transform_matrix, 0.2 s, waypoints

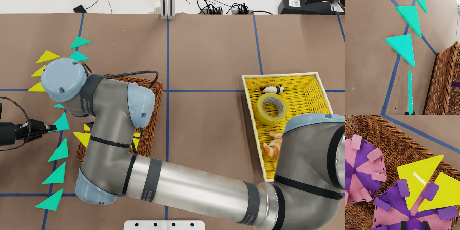R 389 166 160, 0 0 -100, -91 -41 0, 27. L 425 399 55, 31 -73 -61, 24 -57 79, 5. Camera 189 -19 812, 35 -1 -94, -1 -100 1
right matrix: 0.409 -0.912 -0.002 0.389 -0.912 -0.409 -0.001 0.166 0.000 0.002 -1.000 0.160; gripper: 0.027
left matrix: 0.920 0.237 0.311 0.425 0.391 -0.566 -0.726 0.399 0.004 0.789 -0.614 0.055; gripper: 0.005

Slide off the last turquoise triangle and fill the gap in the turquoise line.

right matrix: 0.409 -0.912 -0.002 0.389 -0.912 -0.409 -0.001 0.166 0.001 0.002 -1.000 0.160; gripper: 0.000
left matrix: 0.919 0.239 0.314 0.428 0.394 -0.564 -0.725 0.393 0.004 0.790 -0.613 0.037; gripper: 0.000
